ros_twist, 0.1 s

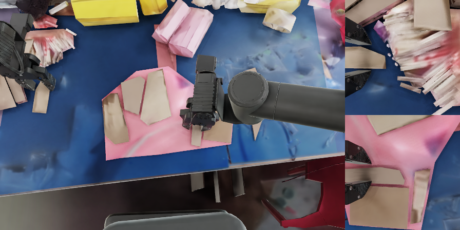R 374 -84 20, 0 0 -100, -12 -99 0, 33. L 498 382 11, 0 0 -100, -3 -100 0, 50. Camera 149 1 854, 29 -1 -96, 0 -100 1

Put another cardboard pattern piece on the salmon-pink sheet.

right_twist: {linear: {x: 0.000, y: 0.000, z: 0.000}, angular: {x: 0.00, y: 0.00, z: 0.00}}
right_gripper: {position: 0.069}
left_twist: {linear: {x: 0.000, y: 0.000, z: 0.000}, angular: {x: 0.00, y: 0.00, z: 0.00}}
left_gripper: {position: 0.032}
